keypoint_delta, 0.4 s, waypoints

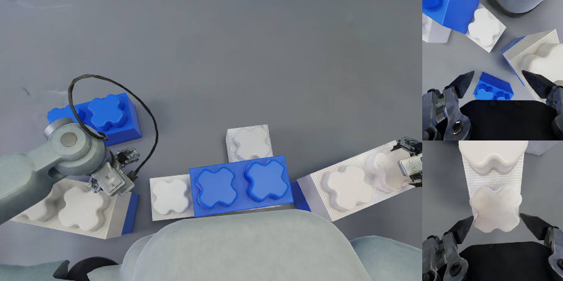R 546 839 135, -1 100 -1, -36 0 93, 101. L -247 816 113, -1 100 -1, -73 -1 -68, 100. Camera 1205, 0 97 25, 100 0 0

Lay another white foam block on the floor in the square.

R500500500501500495499500504 L355501465531501472468500530
